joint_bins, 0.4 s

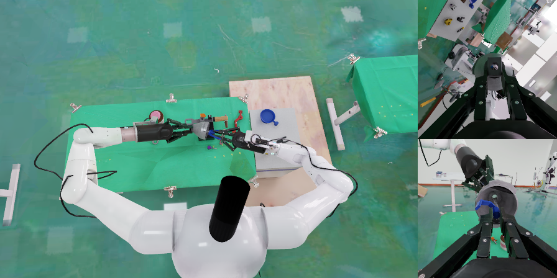R joints 69 -34 -82 67 8 -67 -48, 389 -11 437, 28 96 5, 96 -28 6, 12. L joints -89 30 63 -56 32 83 -122, 410 103 448, 18 -92 -34, 63 -16 76, 22. Camera 55 30 1415, 30 -1 -95, -3 -100 0

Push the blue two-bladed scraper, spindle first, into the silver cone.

129 124 128 133 128 137 128 0 128 128 128 128 128 128 128 0
